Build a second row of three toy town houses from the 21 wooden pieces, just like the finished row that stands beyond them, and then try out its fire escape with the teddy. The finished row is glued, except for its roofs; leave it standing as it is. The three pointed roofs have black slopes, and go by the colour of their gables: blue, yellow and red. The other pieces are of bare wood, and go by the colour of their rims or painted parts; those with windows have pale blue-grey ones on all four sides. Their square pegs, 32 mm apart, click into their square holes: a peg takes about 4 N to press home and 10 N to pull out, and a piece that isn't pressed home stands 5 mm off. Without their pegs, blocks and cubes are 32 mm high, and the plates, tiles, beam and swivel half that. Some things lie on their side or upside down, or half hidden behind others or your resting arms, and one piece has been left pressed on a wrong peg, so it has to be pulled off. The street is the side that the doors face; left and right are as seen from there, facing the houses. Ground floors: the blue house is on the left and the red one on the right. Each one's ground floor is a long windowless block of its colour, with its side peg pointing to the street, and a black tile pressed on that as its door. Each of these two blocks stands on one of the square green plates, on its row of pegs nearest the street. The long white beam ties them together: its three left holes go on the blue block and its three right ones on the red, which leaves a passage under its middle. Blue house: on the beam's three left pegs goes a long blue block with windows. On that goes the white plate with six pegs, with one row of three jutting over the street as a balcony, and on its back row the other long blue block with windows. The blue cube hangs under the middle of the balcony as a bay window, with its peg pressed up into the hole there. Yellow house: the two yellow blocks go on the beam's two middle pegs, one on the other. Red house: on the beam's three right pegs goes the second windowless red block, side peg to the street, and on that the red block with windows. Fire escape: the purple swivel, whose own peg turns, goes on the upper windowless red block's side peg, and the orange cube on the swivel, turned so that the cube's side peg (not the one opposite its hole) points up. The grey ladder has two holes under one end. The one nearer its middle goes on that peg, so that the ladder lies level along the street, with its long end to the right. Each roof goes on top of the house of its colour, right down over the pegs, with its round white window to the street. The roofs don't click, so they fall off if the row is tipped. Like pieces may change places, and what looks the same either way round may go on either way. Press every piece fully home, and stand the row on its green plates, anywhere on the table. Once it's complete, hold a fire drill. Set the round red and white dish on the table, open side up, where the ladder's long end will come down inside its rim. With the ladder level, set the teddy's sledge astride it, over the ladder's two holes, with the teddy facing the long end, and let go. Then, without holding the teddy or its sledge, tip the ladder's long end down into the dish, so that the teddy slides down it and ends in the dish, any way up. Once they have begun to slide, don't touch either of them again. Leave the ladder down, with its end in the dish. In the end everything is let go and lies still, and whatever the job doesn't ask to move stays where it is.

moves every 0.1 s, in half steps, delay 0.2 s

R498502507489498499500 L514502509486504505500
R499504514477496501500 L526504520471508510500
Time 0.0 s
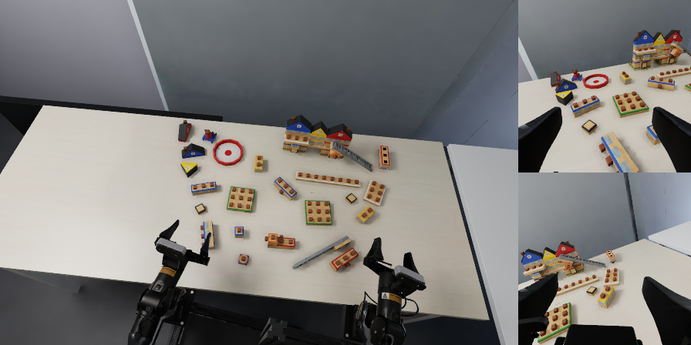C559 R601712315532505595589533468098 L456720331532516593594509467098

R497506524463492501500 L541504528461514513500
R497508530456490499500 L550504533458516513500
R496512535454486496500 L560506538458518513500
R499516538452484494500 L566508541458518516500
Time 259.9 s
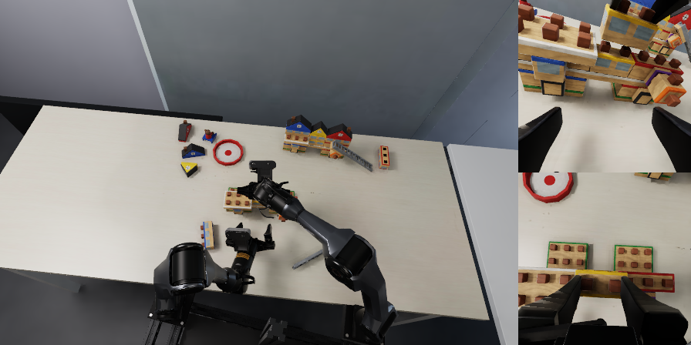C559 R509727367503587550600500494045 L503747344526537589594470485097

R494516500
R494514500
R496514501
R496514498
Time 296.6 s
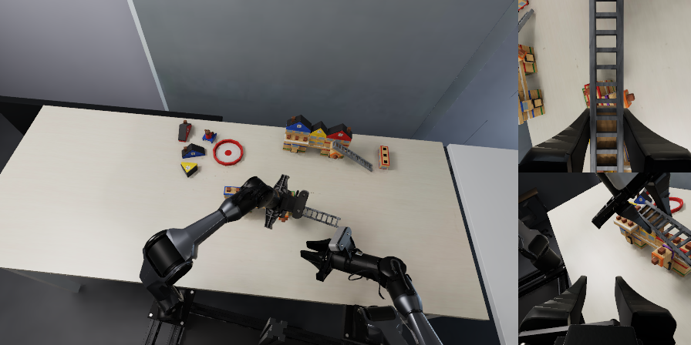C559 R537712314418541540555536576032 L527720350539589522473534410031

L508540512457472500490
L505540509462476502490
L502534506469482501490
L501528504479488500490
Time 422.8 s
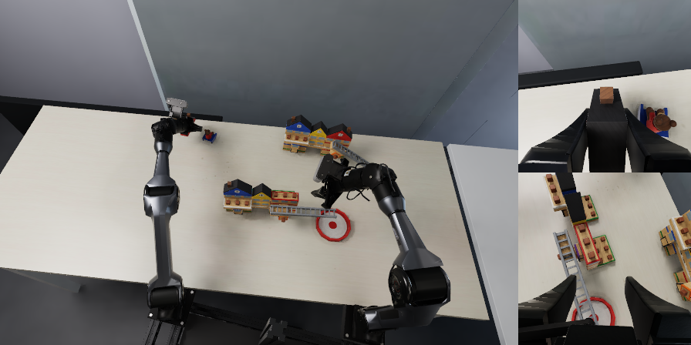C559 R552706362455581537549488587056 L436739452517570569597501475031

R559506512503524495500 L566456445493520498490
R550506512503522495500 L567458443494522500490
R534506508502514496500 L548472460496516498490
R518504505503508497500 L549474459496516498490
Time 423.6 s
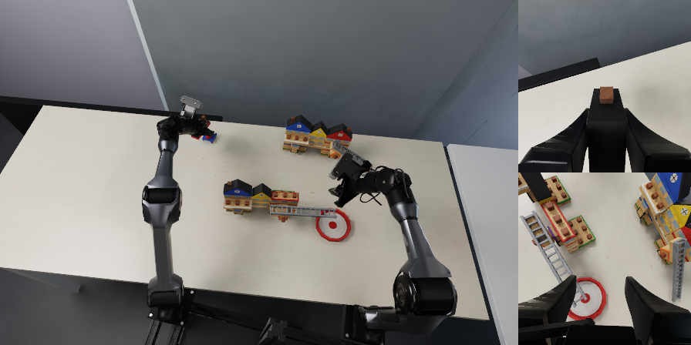C559 R565706363465583544562485577056 L452727438528573563591501458031

R502504506 L554476452499520499490
R503502503 L563474442497522500490
L551480455497518497490
L554478455497518497490
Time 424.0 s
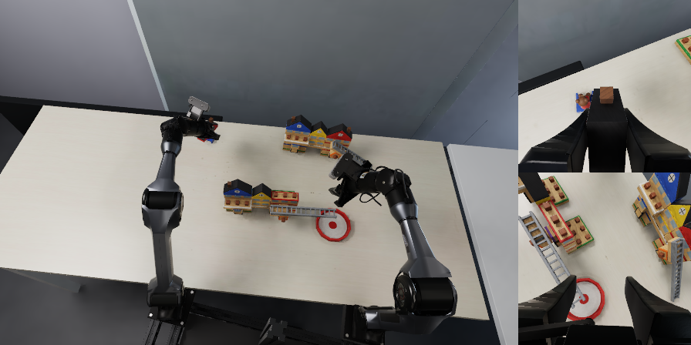C559 R565706364466582545562484576056 L461722430534573559586502448031

L555478451499520499490
L566476442499524499490
L551482455499518499490
L552482454500520497490
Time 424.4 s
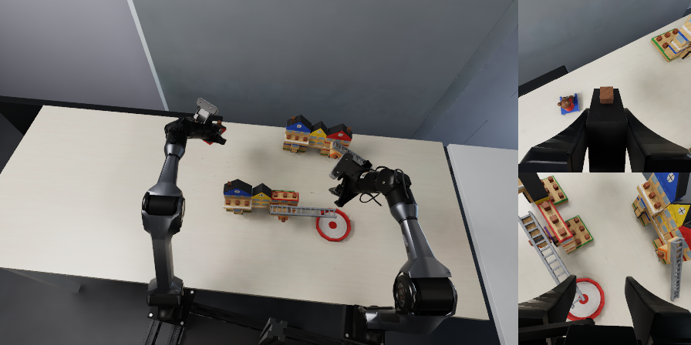C559 R565706364466582545563484576056 L468718424539573557581503441031

L556484448500522497490
L566480439500526497490
L551484455499520496490
L552484454499522496490
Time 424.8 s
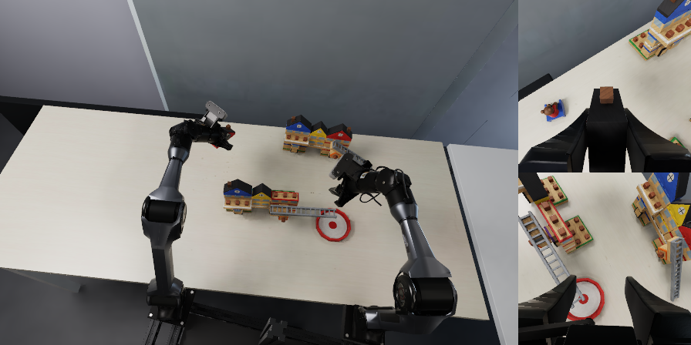C559 R565706364466582545563484576056 L478714416546572553573504432031

L558484448500524497490
L566482439500528497490
L551486452500520497490
L554486449500522497490
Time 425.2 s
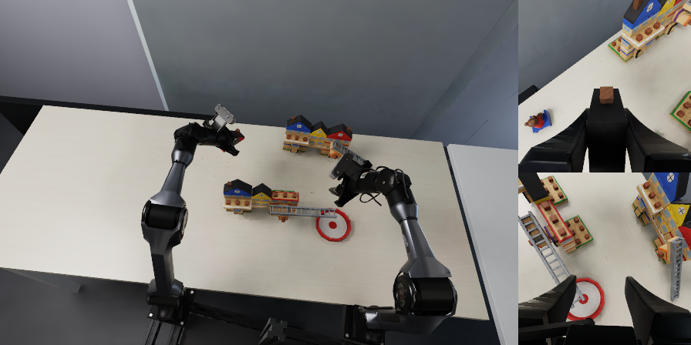C559 R565706364466582545563484576056 L486711409552570548564505424031

L559488446500524497490
L566486436500528497490
L550490451499522496490
L553492448499524496490
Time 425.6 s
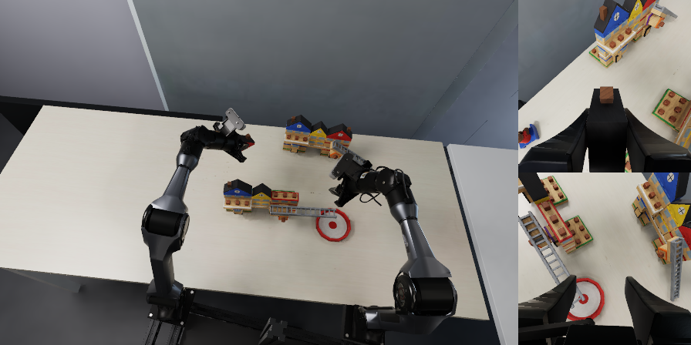C559 R565706364466582545563484576056 L493709403557569544556507418031

L557492444500526494490
L566490436502530496490
L551492449500524497490
L554494447499526496490
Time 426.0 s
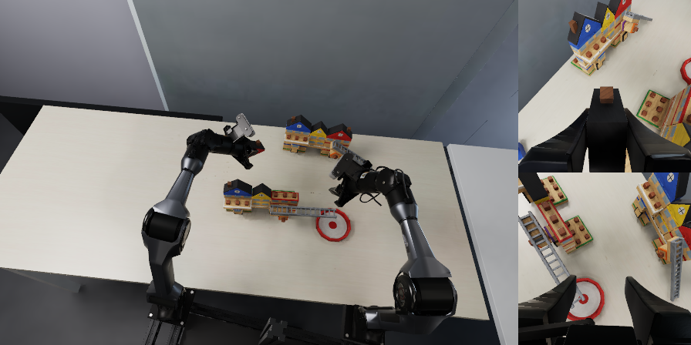C559 R565706364466582545563484576056 L503706394563568537544509410031

L559498443499528496490
L565498435499532496490
L572500428499534496490
L573504425499536496490
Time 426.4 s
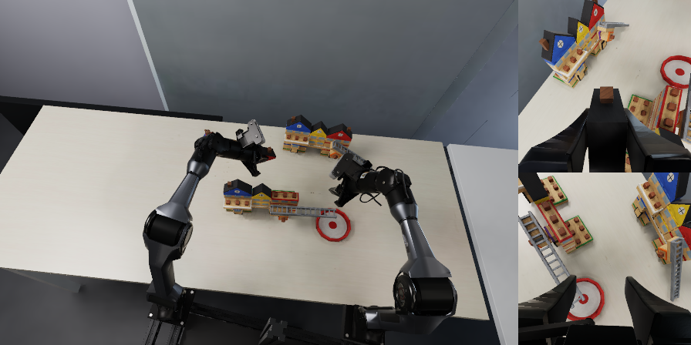C559 R565706364466582545563484576056 L512705387569566529531510405031

L568506429498534494490
L564516430496534496490
L562526432492532497490
L555530441490528498490
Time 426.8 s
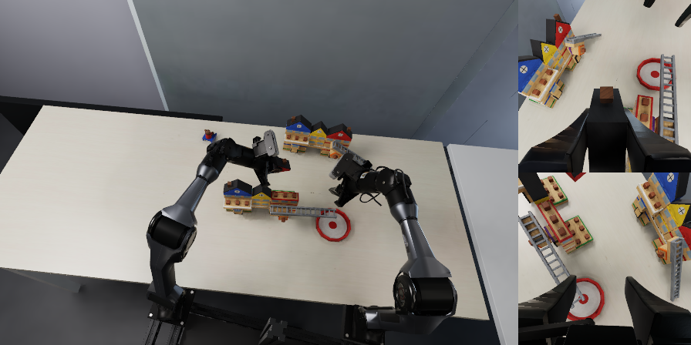C559 R565706364466582545563484576056 L522706378574565519515512402031

L543546452487522501490
L531556462484518503490
L522558470484514503490
L517552474484512503490
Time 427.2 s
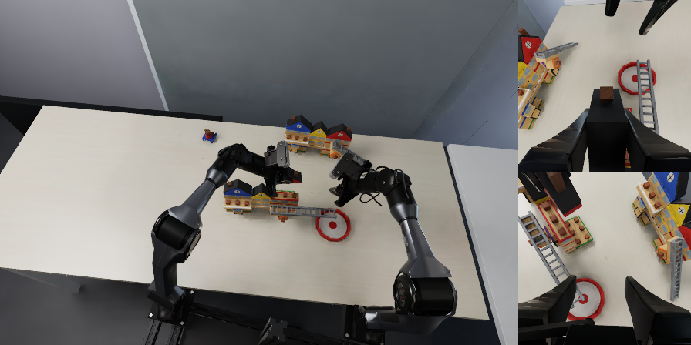C559 R565706364466582545563484576056 L530709369576565508501510401031

L514540477486510502490
L508534482487506501490
L502530485489504499490
L501530489490504501490
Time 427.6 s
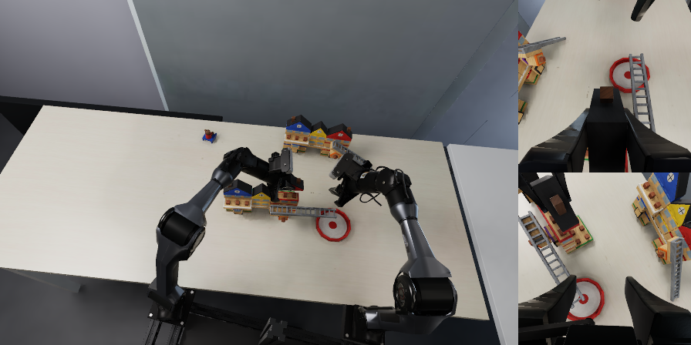C559 R565706364466582545563484576056 L532715367574567502497506400031

L501530489490504501490
L501530489490502501490
L499530490490502501490
L502524493490502501490
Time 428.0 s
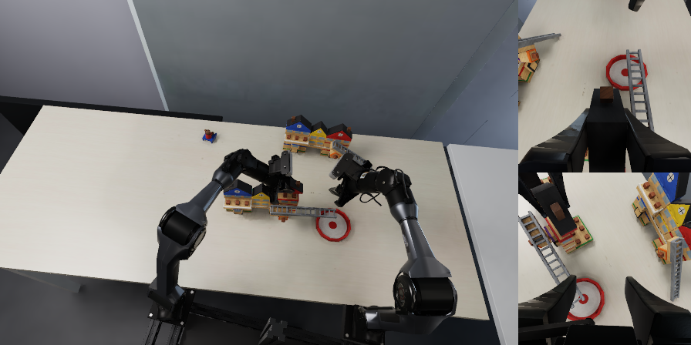C559 R565706364466582545563484576056 L532719366574567500496504400031

L503518495492502499490
L503512495493502498490
L503508495493502498490
L505508493493502498490
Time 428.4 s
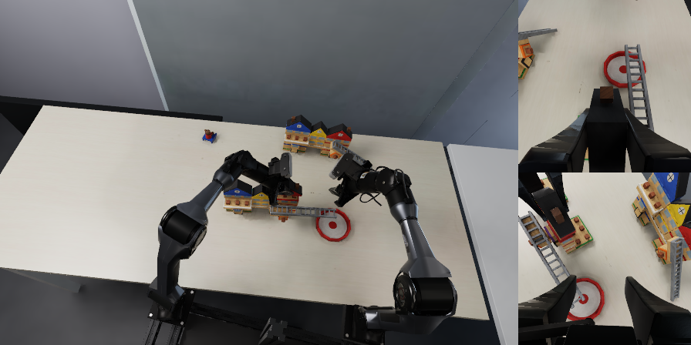C559 R565706364466582545563484576056 L532721366573568498495502400031

L502508493493500498490
L503506495
L502504496
L500504497
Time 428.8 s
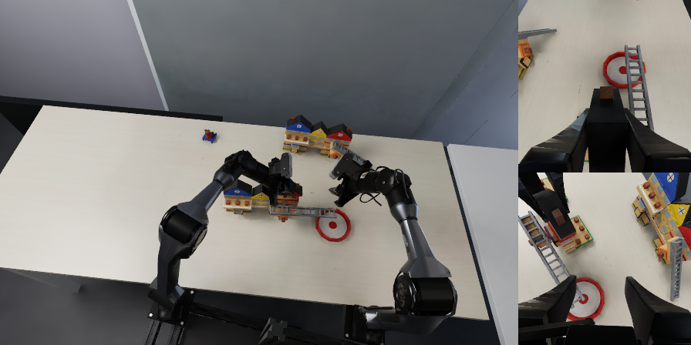C559 R565706364466582545563484576056 L532721366574568497495501400031

L500504497
hold
hold
hold
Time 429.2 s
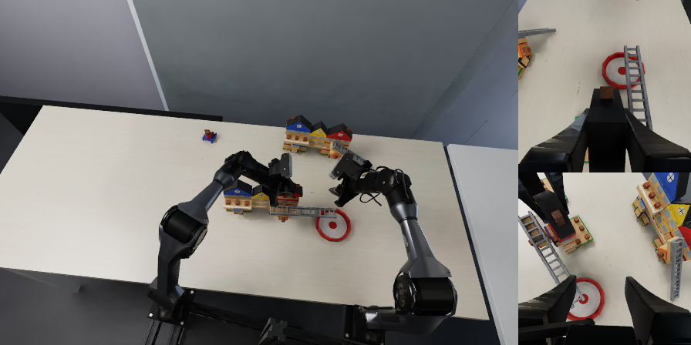C559 R565706364466582545563484576056 L532722366574567497496500400031

hold
L496502498501502499490
L492502499500504497490
L489502499502504496490
L486500502500502494490
L481500503500502494490
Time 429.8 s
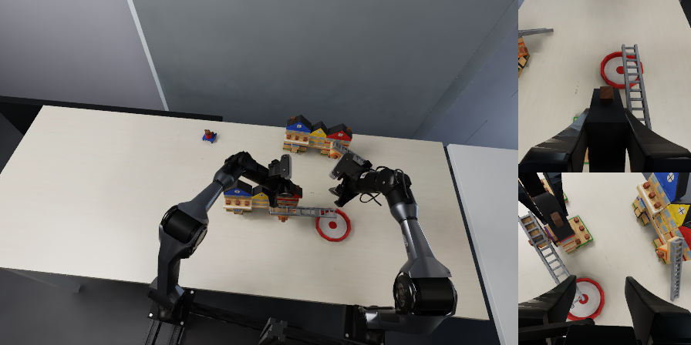C559 R565706364466582545563484576056 L532723365575566495493500400031

L483498502500502494490
L486500502
L490502501
L493500501
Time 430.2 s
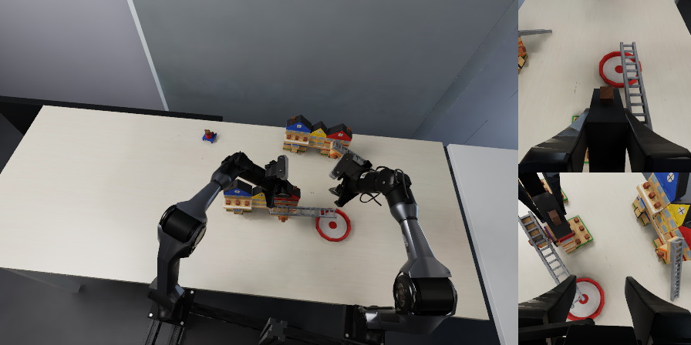C559 R565706364466582545563484576056 L530724365576565494492500400031

L494498502
L496498501
L496500501
L494498502
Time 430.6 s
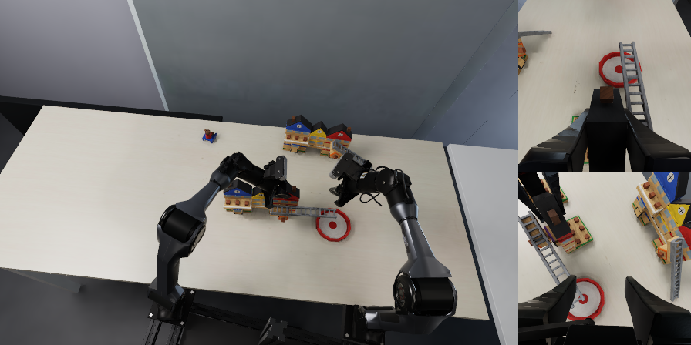C559 R565706364466582545563484576056 L530724365577564494492500400031

L494498502
L496498501
L496498501
L497496503
L497496503
L497496503
L497496503
L497496503
L496498504
L493500507
L493498507
L495498507
L495500507
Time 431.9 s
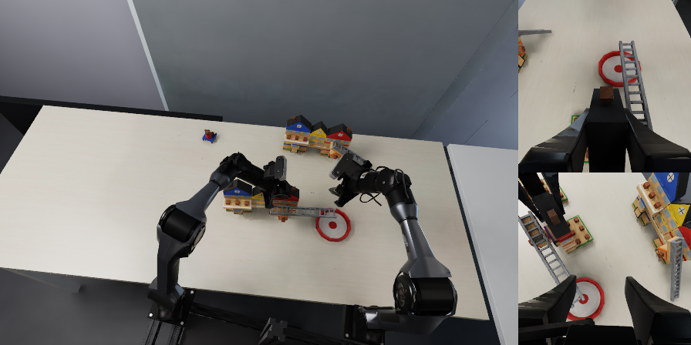C559 R565706364466582545563484576056 L530725365577564494492500400031

L497500505
L497500505
L497500505
L497500505
L497500505
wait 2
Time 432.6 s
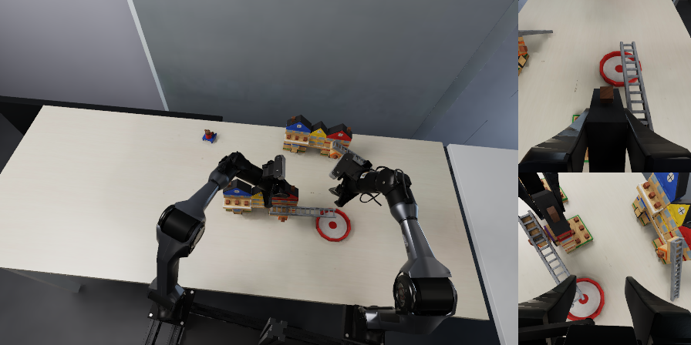C559 R565706364466582545563484576056 L529724365577564494493500400031

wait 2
L499504501
L500506500
L500506500
L499506501
L497508503
L497510503
L497512500
L499514501
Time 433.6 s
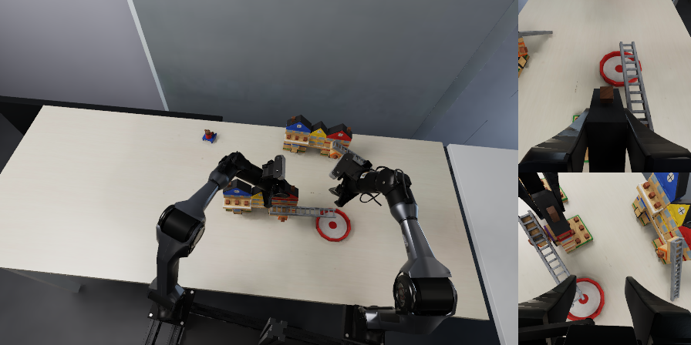C559 R565706364466582545563484576056 L529724365577564494492501400031

L499518501
L500520500
L500522500
L500522500
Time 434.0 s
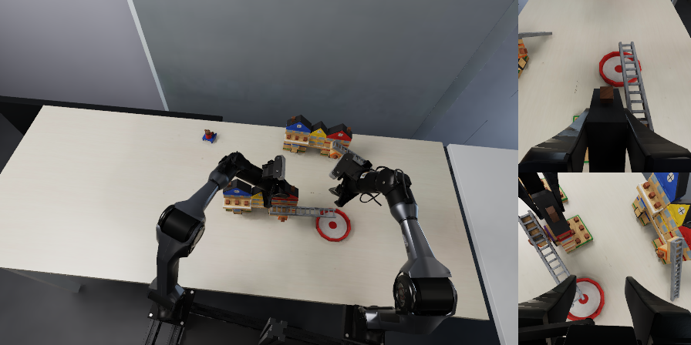C559 R565706364466582545563484576056 L529724365577563494491501400031

L500522500
L500522500
L500522500
L500522500
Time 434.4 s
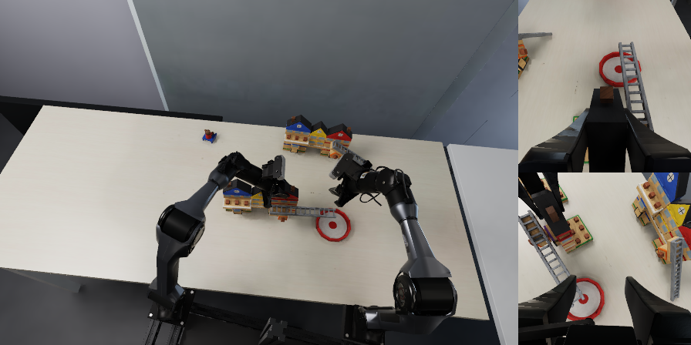C559 R565706364466582545563484576056 L529724365578563494491501400031

L500520500
L501518501
L501518501
L501518501
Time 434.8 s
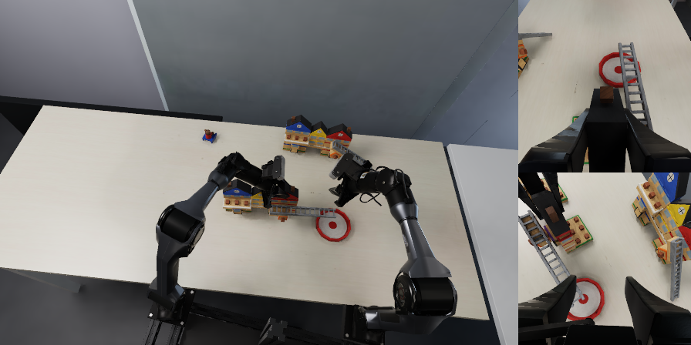C559 R565706364466582545563484576056 L529724365578562494492501400031

L501518501
L500518500
L501518501
L501518501
L500518500
L500518500
L501518501
L500508500
L499498501
L501500499
L502502496
L497502500
L493504504
L493502504
L496504501
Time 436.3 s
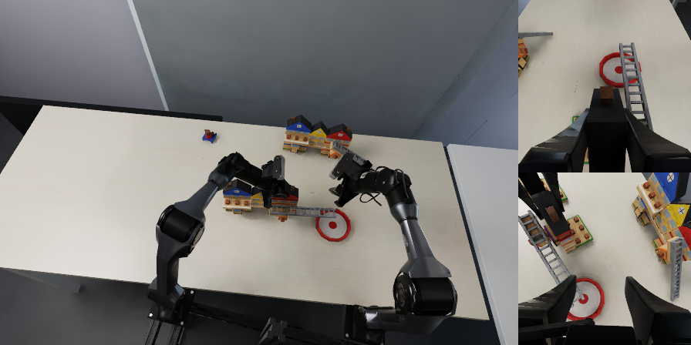C559 R565706364466582545563484576056 L529724365578562494492500400031

L496508498
L497510500
L499512499
L500516500
L500518500
L500518500
L500518500
L500518500
L500518500
L500518500
L500518500
L500518500
L500518500
L500518500
L500518500
L500518500
L500518500
L500518500
R477514483501496510500 L500502500
R457528466500490518500 L500486500
R444534458503486524500 L501474501
R435530456507486526500 L500476500
R432528456510486526500 L500478500
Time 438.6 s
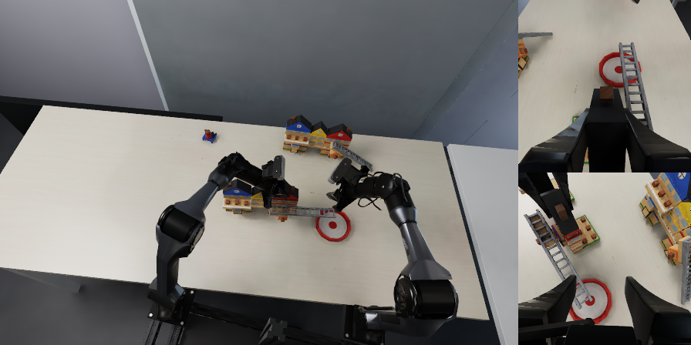C559 R562710360461581543562488578056 L529724365577563494492500400031

R429528456508488525500 L500478497
R433528458507488523500 L500478497
R440524462506490519500 L500478497
R450518467506492516500 L500478497
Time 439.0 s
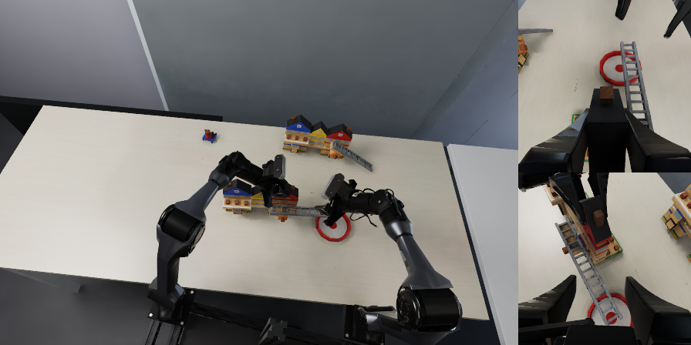C559 R553716353447574542557495582056 L529724365577564494493499400031

R459514475506494513500 L501480499
R466510479506496510500 L500482497
R470508484505496509500 L502486496
R475504487504496504500 L500488494
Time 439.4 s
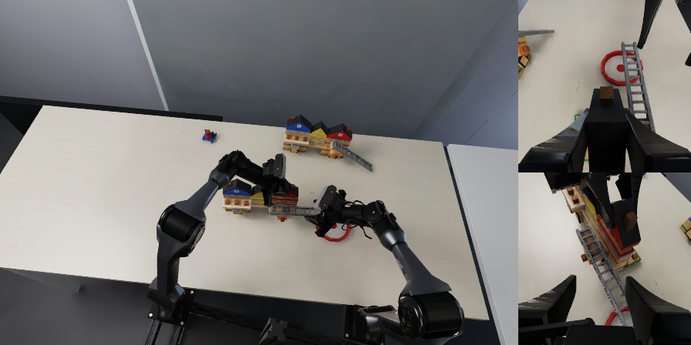C559 R545721347439568541554499584056 L529723366576565495493501400031

R478504487504496504500 L500490494
R481502487 L503494495
R482504489 L505496493
R482502489501498504500 L504500496
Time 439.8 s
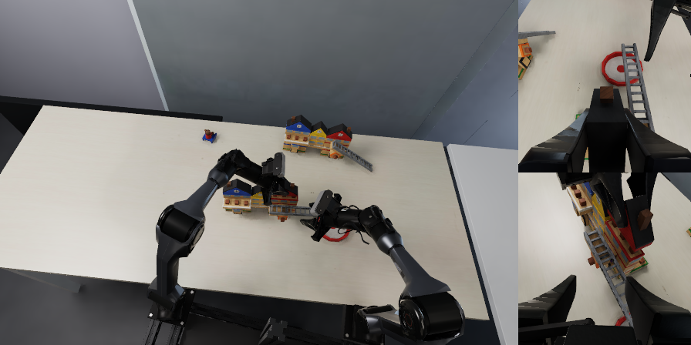C559 R542722345437567540553499585056 L528722366576564495493501400031

R484502490 L504500496
R488500492 L504500496
R490498495 L504500496
R493496498 L504500496
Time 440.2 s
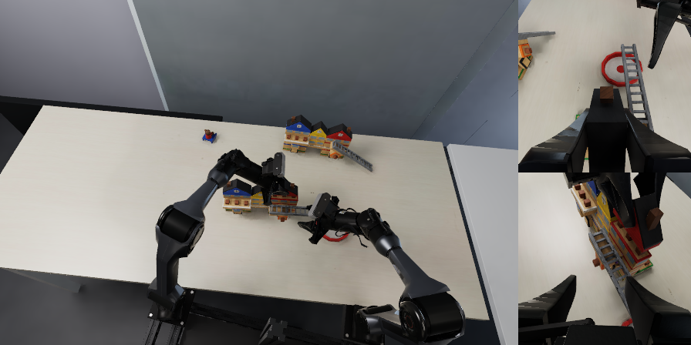C559 R540724343436566540553500585056 L528722366576564495493501400031

R493496498
R495496497
R495496497
R496496498
hold
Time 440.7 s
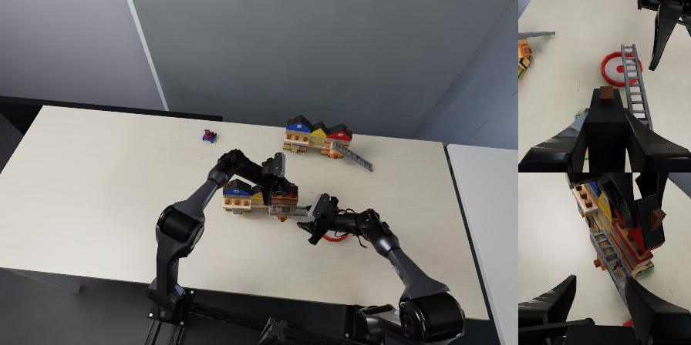C559 R540724343436566540553499585056 L528722366576564495492501400031

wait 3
L501504499
L503508497
L504510496
L504514496501500501490
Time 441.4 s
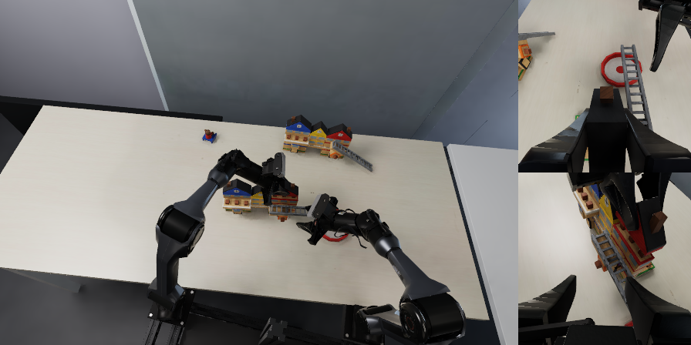C559 R539723343436565540552499585056 L529722366577564494492500400031

L503516497
L501518501
L500514503
L498510504
